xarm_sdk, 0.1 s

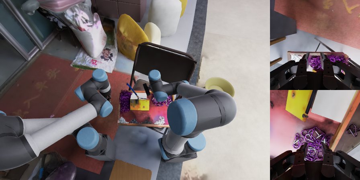R 370 -121 75, 4 -14 -99, 95 31 0, 34. L 281 229 172, 0 0 -100, 100 2 0, 26. Camera -176 13 1062, 52 3 -86, 2 -100 -2
right.set_servo_cartesian([370.1, -121.3, 74.5, -179.9, 8.6, 108.1])
right.set_gripper_position(337)
left.set_servo_cartesian([281.3, 228.6, 172.2, 180.0, 0.0, 90.9])
left.set_gripper_position(259)

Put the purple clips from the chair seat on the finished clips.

right.set_servo_cartesian([390.0, -117.3, 74.5, -180.0, 10.0, 116.9])
right.set_gripper_position(387)
left.set_servo_cartesian([281.2, 228.7, 172.2, 180.0, 0.0, 91.0])
